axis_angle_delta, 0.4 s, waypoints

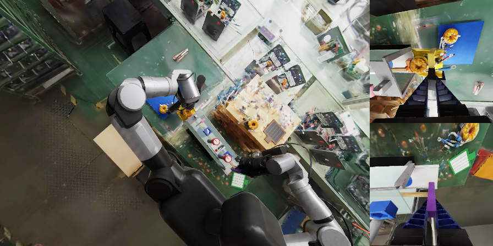R 266 -134 228, -29 -4 -96, -8 -99 7, 18. L 304 364 209, -1 -9 -100, 8 99 -9, 18. Camera 75 312 1058, 18 -4 -98, 71 -68 16

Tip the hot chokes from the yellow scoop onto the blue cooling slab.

right position: 0.1 0.8 0.1; rotation: 0.79 -0.47 -0.40 0.3; gripper: 0.0
left position: 0.0 0.1 0.0; rotation: 0.86 -0.23 -0.45 0.2; gripper: 0.0
